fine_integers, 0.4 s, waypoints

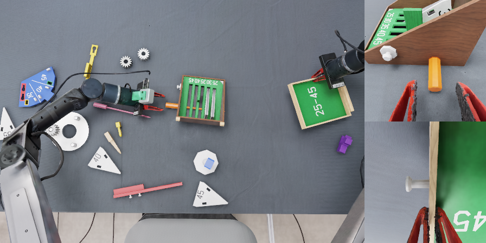R 516 -430 84, -6 23 -97, -97 -24 0, 5. L 453 84 50, -11 -86 -49, -99 13 0, 39. Camera 279 0 995, 11 1 -99, -2 -100 -1
51628,-42975,8397,-23537,18344,2800,482,45329,8404,4953,14564,-16615,8542,3888

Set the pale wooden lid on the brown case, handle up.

53128,-29742,14418,-23876,12528,3993,0,45313,8387,4941,14571,-16613,8541,3944
